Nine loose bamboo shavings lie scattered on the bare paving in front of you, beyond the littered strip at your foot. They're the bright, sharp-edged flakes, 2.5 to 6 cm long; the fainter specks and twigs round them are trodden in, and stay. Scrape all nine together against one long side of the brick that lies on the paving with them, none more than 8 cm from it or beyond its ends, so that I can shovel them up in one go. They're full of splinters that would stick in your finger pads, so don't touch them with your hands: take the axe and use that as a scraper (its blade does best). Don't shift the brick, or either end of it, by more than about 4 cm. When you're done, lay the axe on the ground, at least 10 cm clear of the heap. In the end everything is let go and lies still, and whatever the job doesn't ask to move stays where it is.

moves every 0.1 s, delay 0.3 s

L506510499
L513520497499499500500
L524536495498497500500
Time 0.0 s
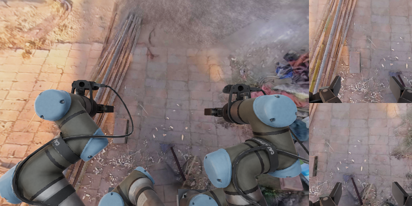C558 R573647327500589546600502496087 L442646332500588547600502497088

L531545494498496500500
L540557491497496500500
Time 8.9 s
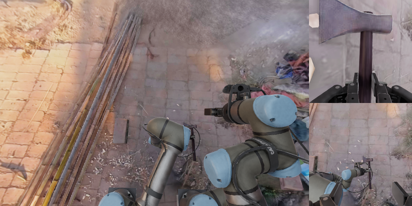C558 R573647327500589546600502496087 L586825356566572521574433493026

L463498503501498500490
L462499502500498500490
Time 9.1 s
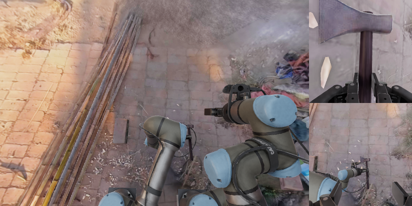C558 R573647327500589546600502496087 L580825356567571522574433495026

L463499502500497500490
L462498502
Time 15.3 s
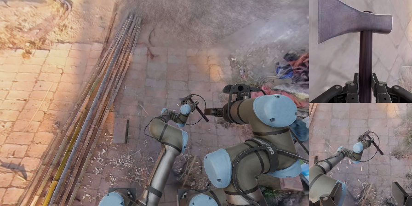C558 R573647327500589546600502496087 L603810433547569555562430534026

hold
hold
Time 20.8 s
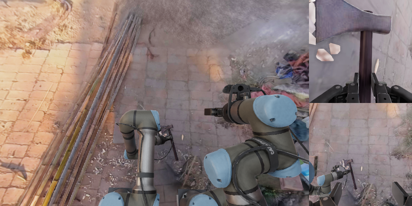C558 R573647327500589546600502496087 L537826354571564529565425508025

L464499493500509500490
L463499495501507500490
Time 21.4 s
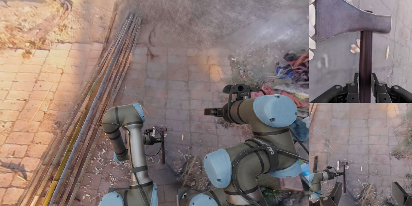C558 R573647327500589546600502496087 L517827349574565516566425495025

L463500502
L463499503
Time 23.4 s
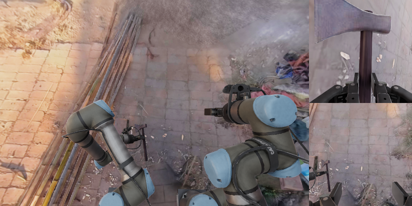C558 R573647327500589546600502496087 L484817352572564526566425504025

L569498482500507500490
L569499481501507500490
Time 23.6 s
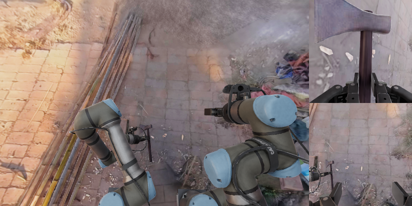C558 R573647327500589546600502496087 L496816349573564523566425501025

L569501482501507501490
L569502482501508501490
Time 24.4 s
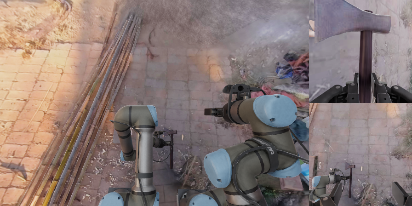C558 R573647327500589546600502496087 L546817337575565510566426488025

L567507482501507501490
L561509484501507500490
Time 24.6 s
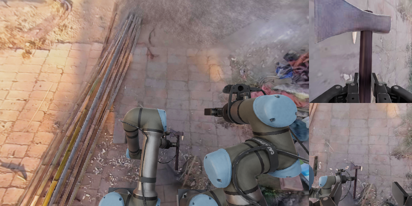C558 R573647327500589546600502496087 L558818334575566507566426485025

L555509484501507500490
L541508488500505500490
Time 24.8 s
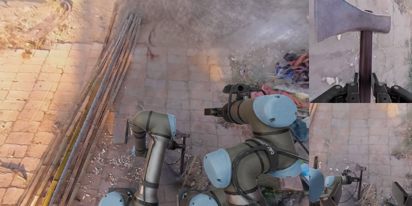C558 R573647327500589546600502496087 L571819331575566504566427481025

L532506490500503500490
L516504495
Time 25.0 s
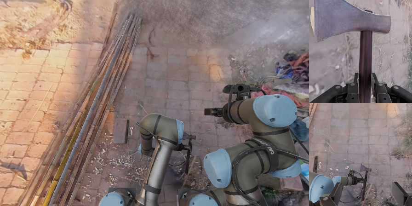C558 R573647327500589546600502496087 L581820329575566501564427478025

L507502497
hold
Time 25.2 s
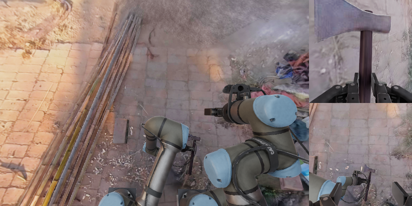C558 R573647327500589546600502496087 L587822327575566499564427476025

hold
hold
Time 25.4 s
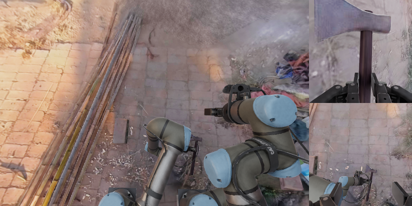C558 R573647327500589546600502496087 L589822327575566499564427476025

L506503503497494498490
L513506506494488495490
L512510508493487494490
L506511506495490495490
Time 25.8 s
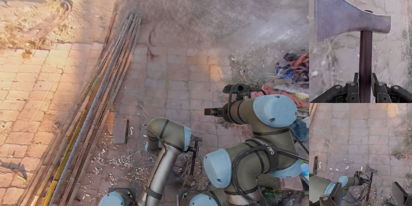C558 R573647327500589546600502496087 L589822327575566499564427477025

L492509504498495497490
L483506504499497499490
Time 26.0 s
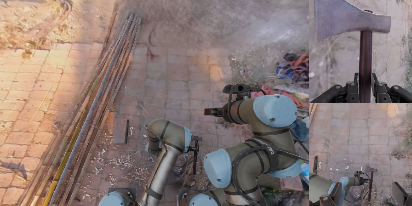C558 R573647327500589546600502496087 L592824328578563504563423487025

L471503504
L467502504499498500490
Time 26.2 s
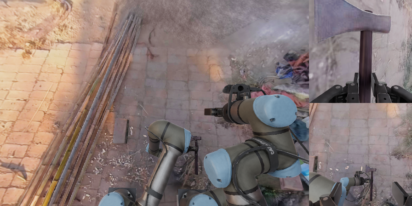C558 R573647327500589546600502496087 L592826329579561506561421491025

L463501505
L463500506
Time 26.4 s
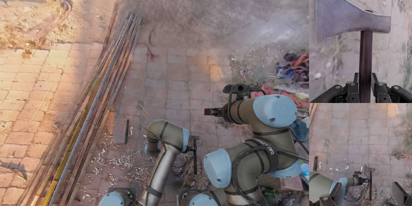C558 R573647327500589546600502496087 L589826330579561506561421492025

L463501505500498500490
L463500505
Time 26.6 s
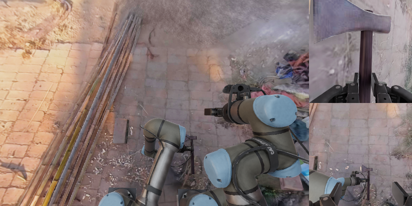C558 R573647327500589546600502496087 L583827330579561507561421493025

L463500505500497500490
L463500504
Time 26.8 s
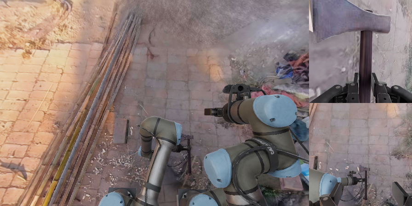C558 R573647327500589546600502496087 L576827331579561507561421493025

L464500504500497499490
L463500503
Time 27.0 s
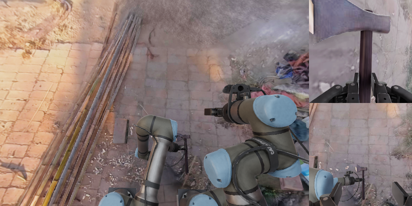C558 R573647327500589546600502496087 L567827332579561509562421495025

L463500503500497499490
L463500503
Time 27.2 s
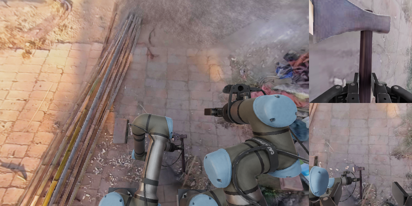C558 R573647327500589546600502496087 L561827333579561510561421495025

L463500503
L463500502499499500490
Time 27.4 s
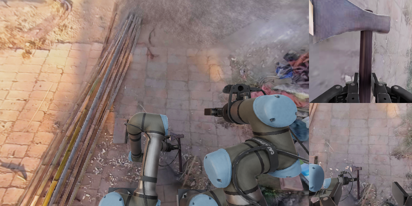C558 R573647327500589546600502496087 L554827334579560511561421496025

L463499502
L464498502
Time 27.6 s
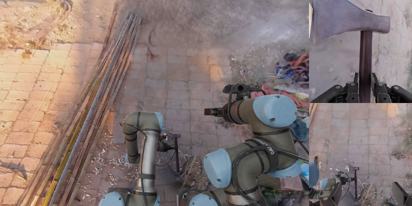C558 R573647327500589546600502496087 L549828334579560512561421497025

L463499501
L463499501
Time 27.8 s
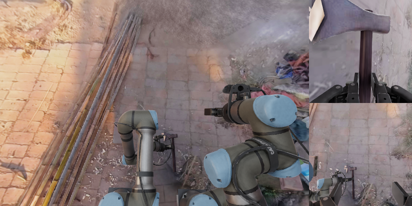C558 R573647327500589546600502496087 L540828334579561512561421498025

L463499501
L463499501500501500490
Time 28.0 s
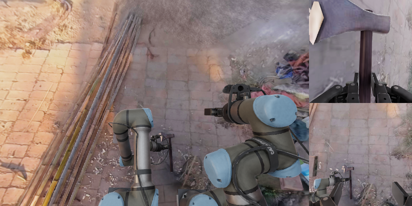C558 R573647327500589546600502496087 L534828334579561512561421498025

L463499501
L463499500500502500490
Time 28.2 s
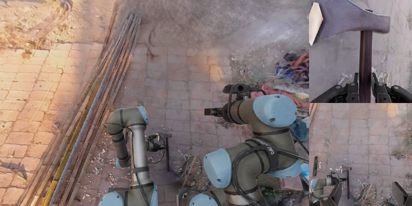C558 R573647327500589546600502496087 L529828334579561512561421498025

L463499500
L462500501
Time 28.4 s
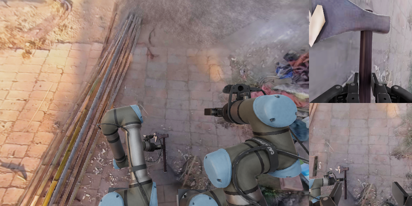C558 R573647327500589546600502496087 L520828334579561511561421498025

L462500502
L463500502500501500490
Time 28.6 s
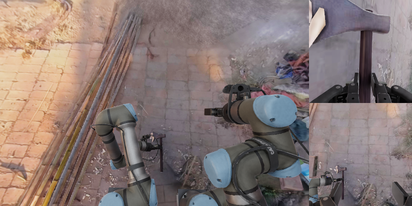C558 R573647327500589546600502496087 L513828334579561510561421497025

L463499502
L463499502
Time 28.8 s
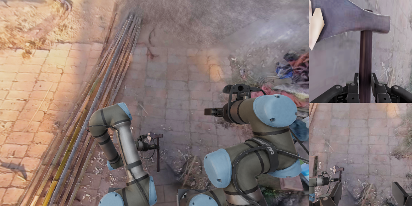C558 R573647327500589546600502496087 L506828335579561510561421497025

L462499503500499500490
L463500504500498500490
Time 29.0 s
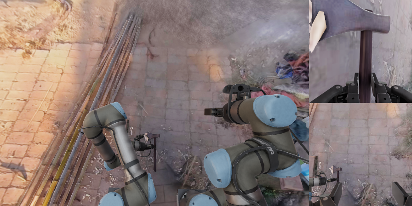C558 R573647327500589546600502496087 L500828335579561509561421497025

L462500505500497500490
L463500505500497500490
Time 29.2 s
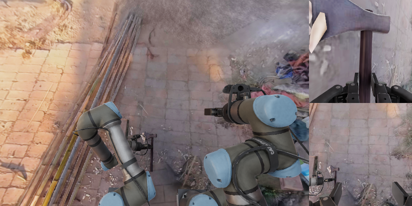C558 R573647327500589546600502496087 L493828335579560510561421497025

L462499504500496500490
L463499504500495500490
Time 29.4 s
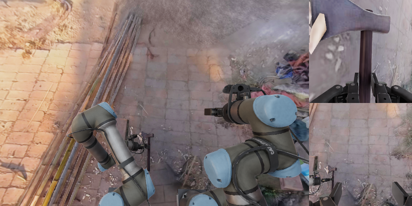C558 R573647327500589546600502496087 L488828336579560510561421498025

L467499503500495500490
L473499503500496499490
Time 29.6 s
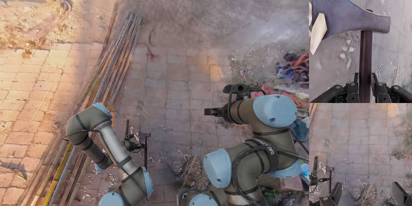C558 R573647327500589546600502496087 L481828336579560512561421499025

L488493502
L500487502
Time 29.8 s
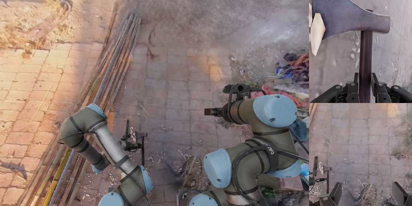C558 R573647327500589546600502496087 L473828337578560515561421502025

L513477500500500501490
L518471499
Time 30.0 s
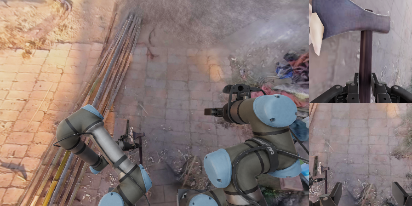C558 R573647327500589546600502496087 L470828337578560517560420503025

L532475492501501506490
L542485485502501510490
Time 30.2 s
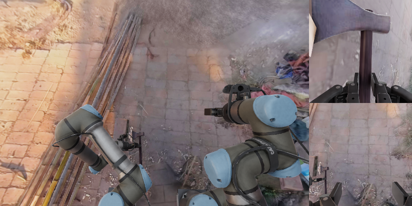C558 R573647327500589546600502496087 L471826337578560517560420503025

L554497478502501514490
L558504475501501514490
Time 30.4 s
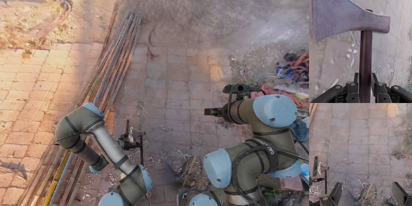C558 R573647327500589546600502496087 L476819337577562517562422503025

L560510475501501515490
L559513475502501515490
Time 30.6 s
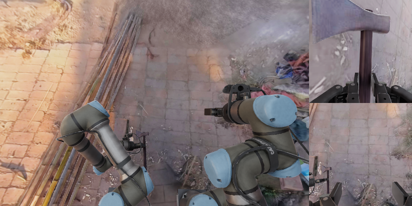C558 R573647327500589546600502496087 L485818333571568517569428501025

L551515478502501513490
L545515479502501511490
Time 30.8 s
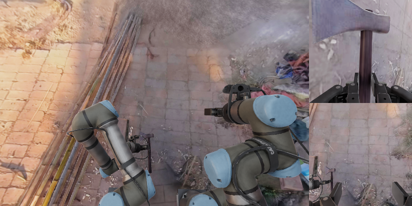C558 R573647327500589546600502496087 L496820329565574517576435500025

L533514486501501509490
L526512489501501507490
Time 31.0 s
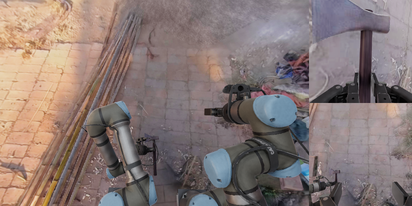C558 R573647327500589546600502496087 L506822325557580518581442498025

L512507495500500504490
L505503497
